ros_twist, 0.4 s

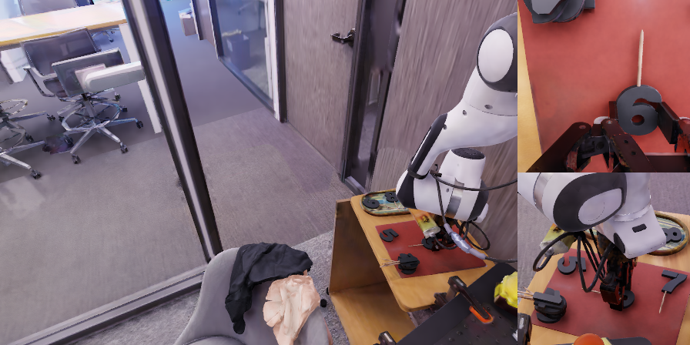R 374 -244 13, 0 0 -100, 91 -41 0, 43. Camera 64 439 839, 71 -31 -64, -47 -88 -10

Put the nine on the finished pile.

twist: {linear: {x: -0.002, y: 0.011, z: 0.055}, angular: {x: 0.00, y: 0.00, z: 0.00}}
gripper: {position: 0.002}
